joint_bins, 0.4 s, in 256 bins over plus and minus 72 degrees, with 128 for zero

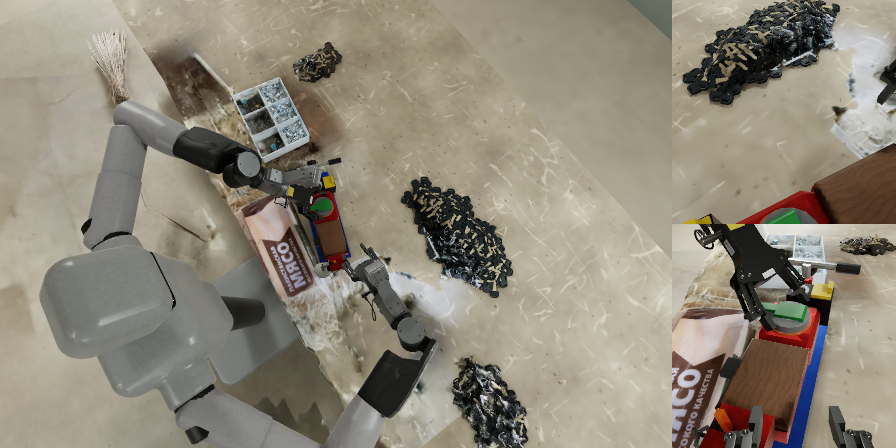R joints 80 61 -84 -82 65 8 65, 464 -120 155, 6 91 -41, 100 -7 -2, 51. L joints -86 54 82 -117 -111 47 29, 467 55 135, 51 -48 -72, -68 -74 1, 69. Camera 336 -203 1046, 15 20 -97, 83 -56 1

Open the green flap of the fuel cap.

128 128 128 128 128 128 128 190 125 139 123 123 132 133 113 103
